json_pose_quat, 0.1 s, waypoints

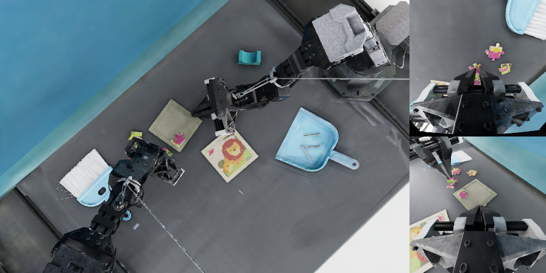R 189 -44 16, 44 73 -52, 86 -51 0, 0. L 156 114 33, 3 -7 -100, 98 22 1, 6. Camera -37 123 1396, 12 -10 -99, -67 -74 0
{"right": {"position": [0.189, -0.044, 0.016], "rotation": [0.240, -0.757, -0.433, -0.425], "gripper": 0.000}, "left": {"position": [0.156, 0.114, 0.033], "rotation": [0.033, 0.624, 0.780, -0.019], "gripper": 0.006}}

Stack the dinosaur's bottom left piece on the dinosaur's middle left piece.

{"left": {"position": [0.151, 0.130, 0.015], "rotation": [0.004, 0.625, 0.781, -0.003], "gripper": 0.015}}
